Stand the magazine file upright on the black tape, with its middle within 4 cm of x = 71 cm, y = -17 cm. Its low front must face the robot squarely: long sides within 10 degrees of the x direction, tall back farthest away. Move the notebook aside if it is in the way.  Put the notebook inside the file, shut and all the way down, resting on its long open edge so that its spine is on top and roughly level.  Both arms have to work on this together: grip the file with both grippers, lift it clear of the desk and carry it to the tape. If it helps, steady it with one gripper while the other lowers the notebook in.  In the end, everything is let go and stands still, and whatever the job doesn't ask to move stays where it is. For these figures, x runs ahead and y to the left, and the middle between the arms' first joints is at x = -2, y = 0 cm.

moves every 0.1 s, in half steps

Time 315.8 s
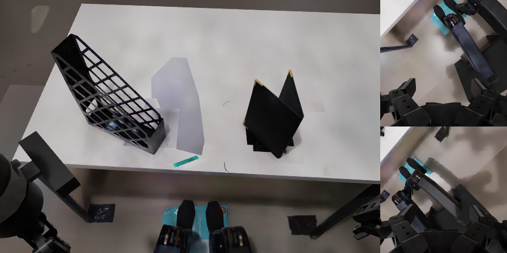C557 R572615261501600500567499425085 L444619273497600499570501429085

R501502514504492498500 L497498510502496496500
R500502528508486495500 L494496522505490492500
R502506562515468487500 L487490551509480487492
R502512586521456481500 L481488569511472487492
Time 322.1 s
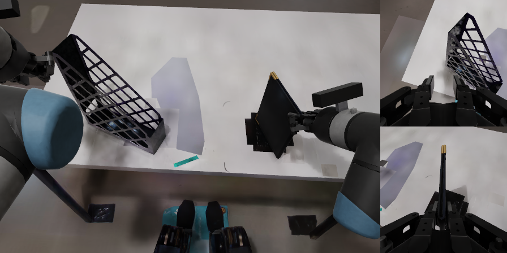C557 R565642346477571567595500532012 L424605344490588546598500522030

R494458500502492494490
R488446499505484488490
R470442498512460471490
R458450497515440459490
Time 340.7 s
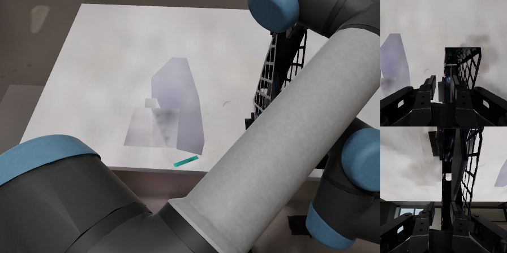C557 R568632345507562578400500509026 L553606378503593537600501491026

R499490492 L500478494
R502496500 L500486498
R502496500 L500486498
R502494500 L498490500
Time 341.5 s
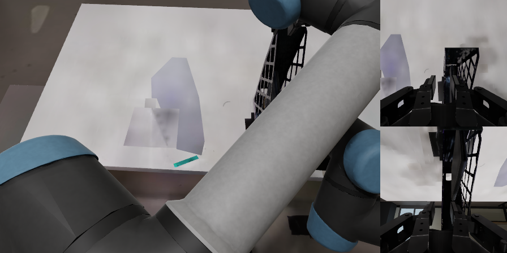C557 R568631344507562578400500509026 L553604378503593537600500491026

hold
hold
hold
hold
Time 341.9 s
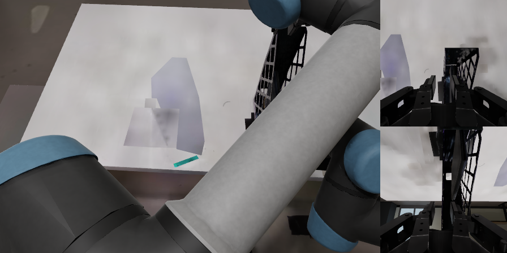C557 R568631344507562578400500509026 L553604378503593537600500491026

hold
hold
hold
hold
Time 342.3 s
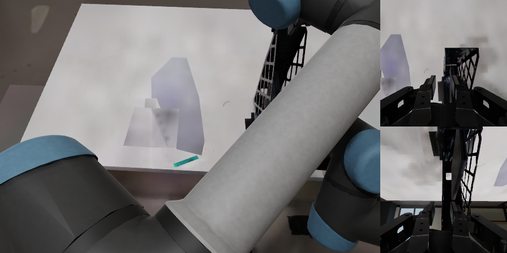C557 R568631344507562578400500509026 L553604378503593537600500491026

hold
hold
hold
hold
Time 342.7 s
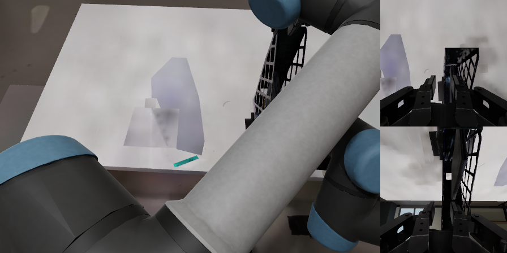C557 R568631344507562578400500509026 L553604378503593537600500491026

done
